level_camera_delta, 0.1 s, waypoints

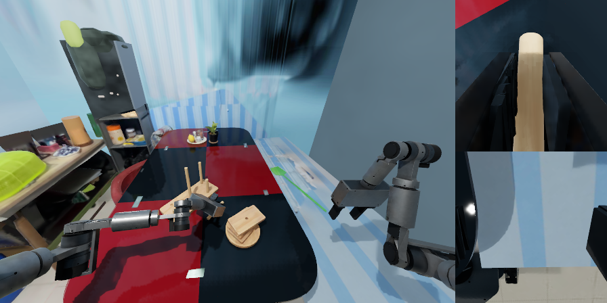R 439 491 380, -2 100 9, 100 2 1, 72. L -43 631 543, 38 71 59, 84 0 -54, 14. Base. Camera 652, 0 50 87, 100 -1 0

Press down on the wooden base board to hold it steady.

R500500499500500500494 L501500499499501500486 B500500500
